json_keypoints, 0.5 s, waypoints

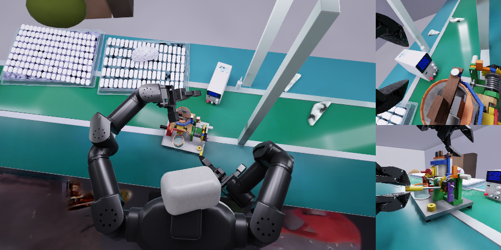R 322 -56 107, 69 68 -26, -18 -19 -96, 13. L 628 -11 232, 36 -62 -70, 7 76 -64, 75. Camera 49 -5 1389, 34 2 -94, 5 -100 0
{"right": {"points": [239.4, -137.5, 138.7, 324.6, -52.9, 122.8, 318.7, -59.1, 91.4]}, "left": {"points": [584.5, 63.1, 315.6, 631.1, 25.4, 201.2, 624.9, -47.5, 262.4]}}

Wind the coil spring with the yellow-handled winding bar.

{"right": {"points": [240.8, -135.5, 142.6, 325.3, -52.2, 121.9, 321.7, -55.8, 102.6]}, "left": {"points": [584.4, 63.2, 315.5, 631.1, 25.6, 201.1, 624.9, -47.5, 262.5]}}
